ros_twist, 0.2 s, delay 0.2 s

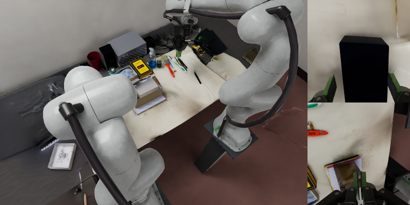R 438 -273 237, -37 24 -90, -91 7 40, 6. L 429 242 40, -1 1 -100, 99 -17 -1, 88. Camera -152 310 1056, 43 -30 -85, -57 -82 0

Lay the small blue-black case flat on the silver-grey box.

right_twist: {linear: {x: 0.000, y: 0.000, z: 0.000}, angular: {x: 0.00, y: 0.00, z: 0.00}}
right_gripper: {position: 0.006}
left_twist: {linear: {x: 0.003, y: 0.000, z: 0.001}, angular: {x: -0.01, y: 0.00, z: -0.02}}
left_gripper: {position: 0.079}
